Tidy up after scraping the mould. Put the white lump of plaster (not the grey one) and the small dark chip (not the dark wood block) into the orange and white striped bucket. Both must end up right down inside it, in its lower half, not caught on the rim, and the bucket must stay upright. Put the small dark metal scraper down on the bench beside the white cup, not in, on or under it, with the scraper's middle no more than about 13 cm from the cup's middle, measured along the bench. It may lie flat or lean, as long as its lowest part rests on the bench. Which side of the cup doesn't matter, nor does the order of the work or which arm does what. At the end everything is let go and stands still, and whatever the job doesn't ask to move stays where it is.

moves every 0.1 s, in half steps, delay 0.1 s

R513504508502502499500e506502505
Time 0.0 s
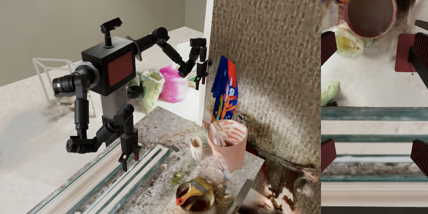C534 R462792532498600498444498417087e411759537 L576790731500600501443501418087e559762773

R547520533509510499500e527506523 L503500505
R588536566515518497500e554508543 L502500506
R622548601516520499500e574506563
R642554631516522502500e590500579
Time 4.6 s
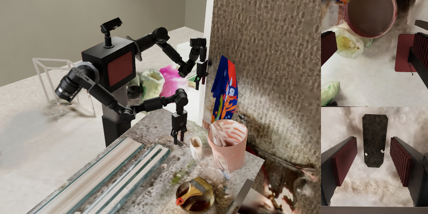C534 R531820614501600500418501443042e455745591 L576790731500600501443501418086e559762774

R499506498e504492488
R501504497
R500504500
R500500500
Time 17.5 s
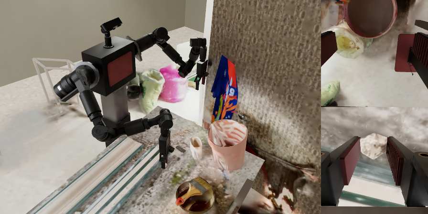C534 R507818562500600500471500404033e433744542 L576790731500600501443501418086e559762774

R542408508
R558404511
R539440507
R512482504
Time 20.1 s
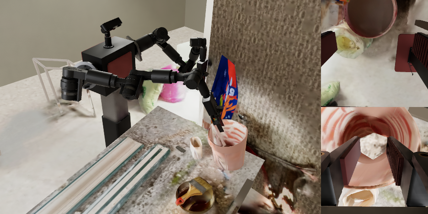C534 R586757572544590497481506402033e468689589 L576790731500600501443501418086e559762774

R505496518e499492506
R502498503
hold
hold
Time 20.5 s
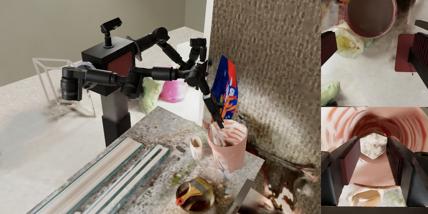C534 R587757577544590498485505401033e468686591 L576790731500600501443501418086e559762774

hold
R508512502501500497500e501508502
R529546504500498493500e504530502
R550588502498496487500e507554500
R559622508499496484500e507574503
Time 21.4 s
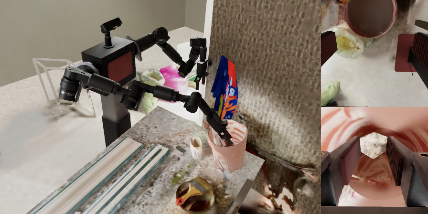C534 R603789577560580497488506401033e468708591 L576790731500600501443501418086e559762774

R507566496500502493500e496526498
R502528499e501500494
R501506502e501490494
R500500500
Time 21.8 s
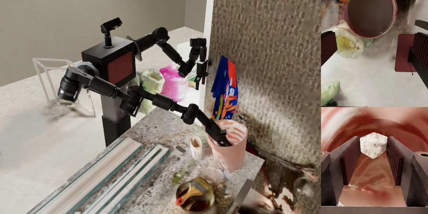C534 R605801577564577497488506401033e468716592 L576790731500600501443501418086e559762774

hold
hold
hold
R500500500500500500514
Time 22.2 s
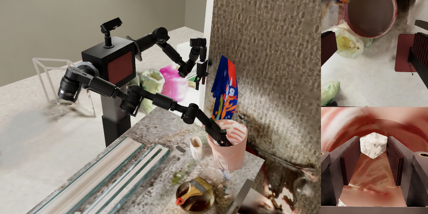C534 R605800577564577497488506401033e468715592 L576790731500600501443501418086e559762774

R498500501500500500513
R500500500500500500510
Re501494494
hold
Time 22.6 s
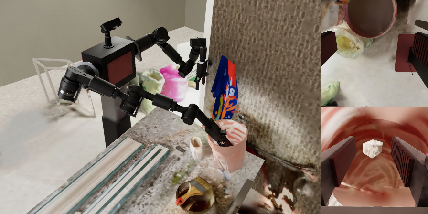C534 R605801577564577497488506401045e468716592 L576790731500600501443501418086e559762774

hold
hold
R488480501
R479458502
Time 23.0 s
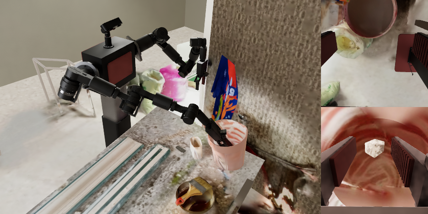C534 R605800576564577496488505401045e467717594 L576790731500600501443501418086e559762774

R461432510
R447410507
R440404504e476544550
R436406505e479544529
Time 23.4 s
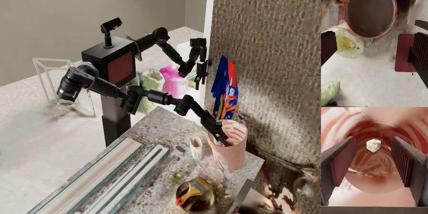C534 R595784577564577497488506401045e464726610 L576790731500600501443501418086e559762774

R432412496
R431410487
R428414479e494518495
R428412472e498520472
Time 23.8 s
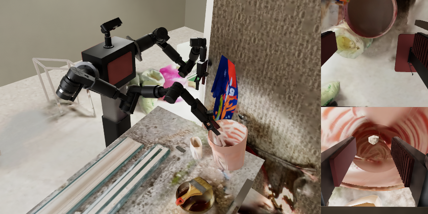C534 R581765577564577497488507401045e461731615 L576790731500600501443501418086e559762774

R428416465
R427416460
R428416462e509496453
R427414460e512496436
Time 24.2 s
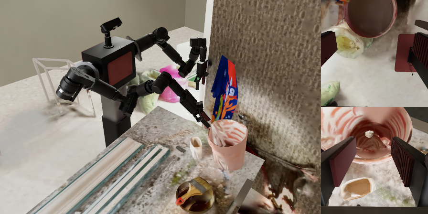C534 R565748571564577498488507401045e462731610 L576790731500600501443501418086e559762774

R426416456
R428416457
R430414461
R429414459e514460432
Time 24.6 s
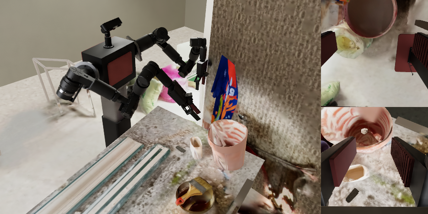C534 R550731564564577498489506401045e464728600 L576790731500600501443501418086e559762774

R459448475e507478449
R487486485
hold
hold
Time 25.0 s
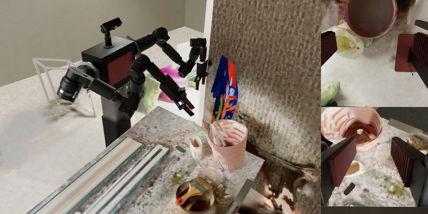C534 R542721559564576496487506401045e466723592 L576790731500600501443501418086e559762773

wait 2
L499500491500502500500e502500496
L490504468498510501500e503498486
L478508435496520501500e503498472
L464510408494528502500e504496456
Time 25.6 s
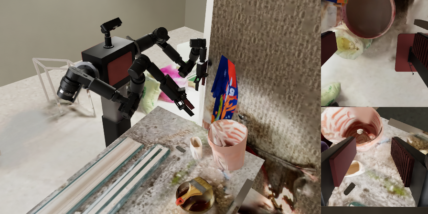C534 R542721559564576496487506401045e466723592 L575791727500600500440500420086e559762771

L447512386493536504500e505492443
L430514369492542503500e506488433
L412516359492548503500e503484423
L393518357494552502500e500478415
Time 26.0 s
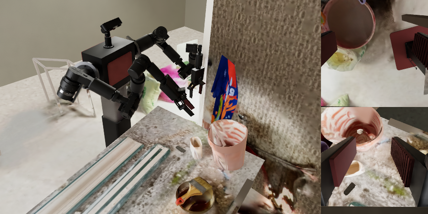C534 R542721559564576496487506401045e466723592 L562794702497600496420495440086e560760760

L378520363494552502500e499472409
L368524372496554501500e494468410
L362528388497554499500e489464406
L361530406499550498500e486460408
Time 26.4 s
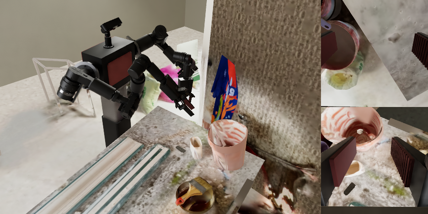C534 R542721559564576496487506401045e466723592 L536798674494600493403492475086e559754742

L366536424501548497500e481456411
L379540442502544496500e477456416
L393544456503540493500e474456423
L408546468503536493500e473458431
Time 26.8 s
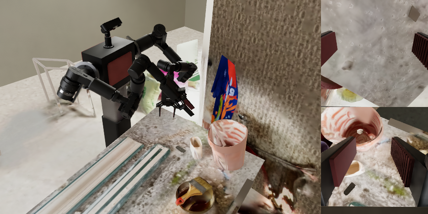C534 R542721559564576496487506401045e466723592 L509807659494600496401494509086e555745724

L427544477503530493500e473462443
L444540485503524493500e475466452
L462534490503518493500e479472461
L474526494501514494500e484480472
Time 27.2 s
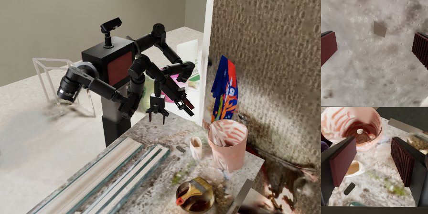C534 R542721559564576496487506401045e466723592 L495816655498600499404498529086e551738713

L486514497499508496500e492488484
L496504498e496494493
hold
hold
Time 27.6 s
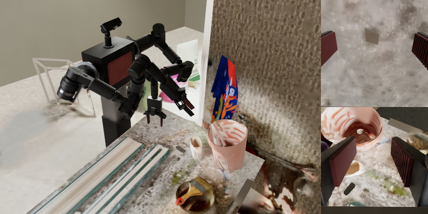C534 R542721559564576496487506401045e466723592 L492818654500600499406501534086e549736710

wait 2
L500502500500500500495
L500502500500500500495
L502502499500500500495
L502502499500500500491
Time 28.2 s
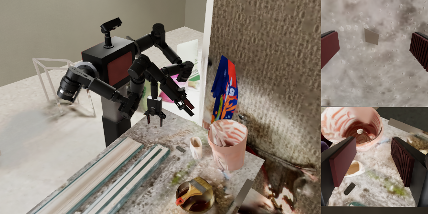C534 R542721559564576496487506401045e466723592 L492818654500600499406501534082e549736710

L503502501500500500491
L503502501500500500491
L503502498500500500491
L502502499500500500491
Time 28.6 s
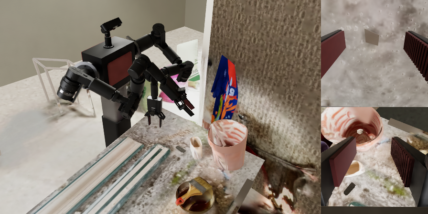C534 R542721559564576496487506401045e466723592 L492819654500600499406500535070e549736710

L503504501500500500491
L503504501500500500491
L502504499500500500491
L500504500500500500491
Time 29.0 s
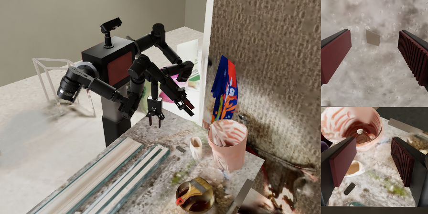C534 R542721559564576496487506401045e466723592 L493819653500600499406500535055e549736710

L500506500500500500491
L500506500500500500491
L501504502500500500491
L500504500500500500492
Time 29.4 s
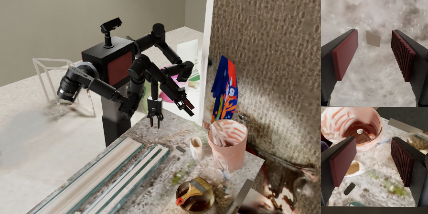C534 R542721559564576496487506401045e466723592 L493820653500600499406500535041e549736710

L500506500500500500494
L500506500
L501506502
L500506500
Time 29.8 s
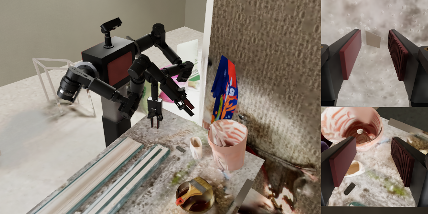C534 R542721559564576496487506401045e466723592 L493820653500600499406500535034e549736710

L500500500
L500500500
L500502500
L501498502
L501496502
hold
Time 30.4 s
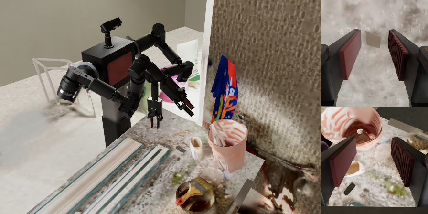C534 R542721559564576496487506401045e466723592 L493820653500600499406500535034e549736710

L500500500500500500495
L500500500500500500495
L500500500500500500491
L500500500500500500491
